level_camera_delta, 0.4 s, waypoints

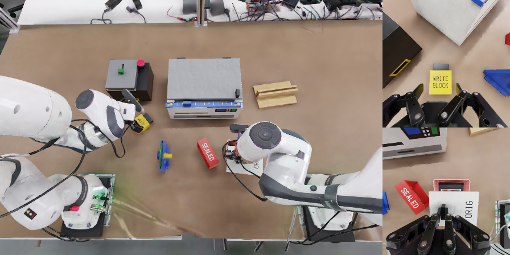R 173 793 132, 2 100 0, 99 -2 -13, 12. L -286 879 328, 18 97 15, 65 0 -76, 85. Camera 938, -2 95 32, 100 2 0

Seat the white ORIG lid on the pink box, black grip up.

R503505524500501501488 L500500500500500500500
